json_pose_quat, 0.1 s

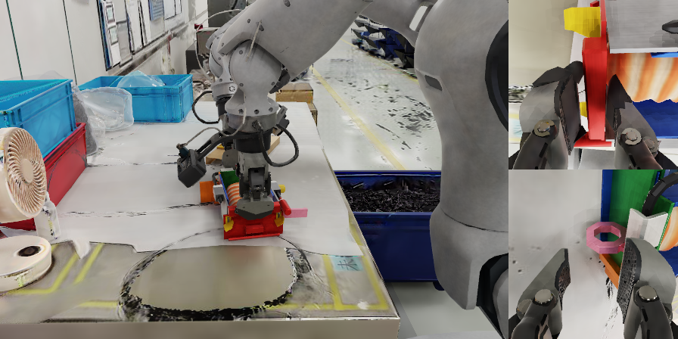R 469 -69 53, -8 47 -88, -15 86 48, 36. L 437 129 58, 0 -3 -100, 17 -99 2, 14. Camera 447 791 400, -2 -93 -38, -100 2 0
{"right": {"position": [0.469, -0.069, 0.053], "rotation": [0.020, 0.083, -0.965, -0.247], "gripper": 0.036}, "left": {"position": [0.437, 0.129, 0.058], "rotation": [0.012, 0.996, 0.085, -0.003], "gripper": 0.014}}

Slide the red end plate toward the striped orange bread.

{"right": {"position": [0.468, -0.065, 0.054], "rotation": [0.021, 0.084, -0.965, -0.250], "gripper": 0.037}, "left": {"rotation": [0.013, 0.996, 0.084, -0.003], "gripper": 0.000}}
